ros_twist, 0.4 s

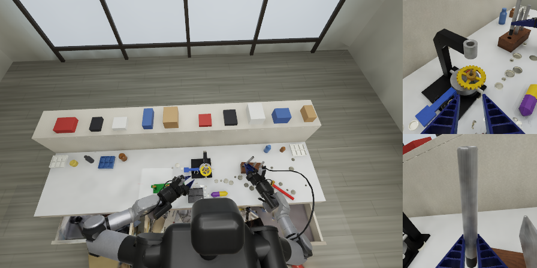R 460 -297 116, 92 38 -11, 33 -88 -33, 15. L 361 65 187, 61 -70 -38, -76 -65 0, 30. Camera 31 19 1317, 49 -2 -87, -5 -100 0

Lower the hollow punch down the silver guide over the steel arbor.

right_twist: {linear: {x: -0.001, y: 0.039, z: 0.026}, angular: {x: 0.59, y: 0.30, z: 0.21}}
right_gripper: {position: 0.000}
left_twist: {linear: {x: 0.000, y: 0.000, z: 0.000}, angular: {x: 0.00, y: 0.00, z: 0.00}}
left_gripper: {position: 0.030}
